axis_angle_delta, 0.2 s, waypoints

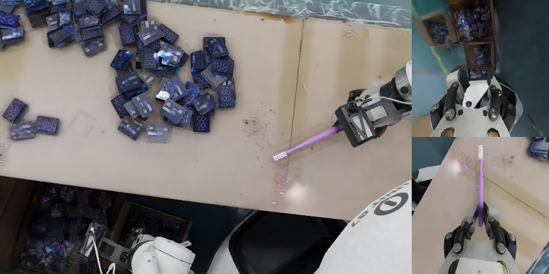R 222 -160 46, 14 63 -76, 98 -20 1, 10. L 291 294 -161, 36 19 -91, 49 -87 1, 42. Camera 209 156 1009, 15 -11 -98, -59 -80 0

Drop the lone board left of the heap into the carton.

right position: -0.3 0.1 -0.2; rotation: 0.13 0.66 -0.74 1.3; gripper: 0.0
left position: 0.2 0.0 -0.4; rotation: 0.83 -0.26 0.49 0.7; gripper: 6.7
